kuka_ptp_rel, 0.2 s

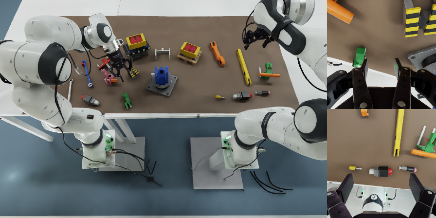R joints 6 -36 -7 -137 -4 102 -5, 369 -422 271, 0 1 -100, 12 -99 -1, 88. L joints -7 -6 -10 -139 -27 105 -34, 320 242 85, -49 -33 -81, 57 -82 -1, 48. Camera -294 6 982, 42 2 -91, 1 -100 -2

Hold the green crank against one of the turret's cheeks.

R: GRIP(88.8)
L: PTP_REL {A1 -0.07, A2 -0.66, A3 0.15, A4 -1.69, A5 0.20, A6 -0.54, A7 2.04}
L: GRIP(45.0)
